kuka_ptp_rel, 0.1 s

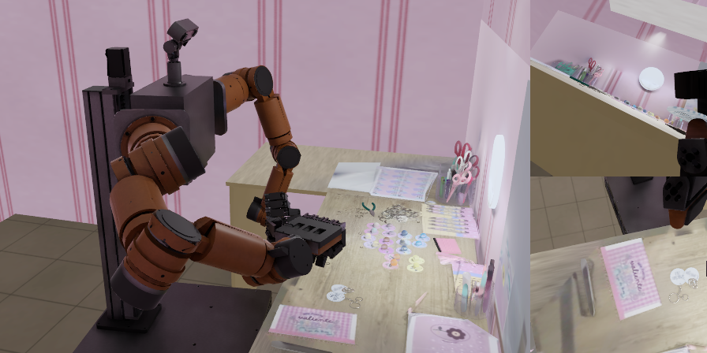R joints 117 -16 32 98 -140 -34 28, 469 -331 138, -16 18 -97, -88 -48 6, 50, tips -96 -74 149, -103 -125 153, -80 -143 150, -37 -90 43, -19 -109 35. L joints -108 -86 -133 -38 -64 -113 118, 432 126 42, 99 -14 -1, -5 -38 92, 0, tips -101 87 135, -84 95 133, -44 81 109, -37 91 42, -18 109 34. Torso joints 446. Base. Camera 581 -1640 856, -15 93 -34, 99 16 0

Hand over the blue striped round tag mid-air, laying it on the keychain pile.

R: PTP_REL {A1 0.26, A2 -0.67, A3 0.16, A4 0.14, A5 0.21, A6 0.31, A7 -0.42}
R: GRIP(49.6)
L: PTP_REL {A1 -1.38, A2 1.03, A3 0.88, A4 -2.57, A5 0.30, A6 0.22, A7 0.91}
L: GRIP(0.0)
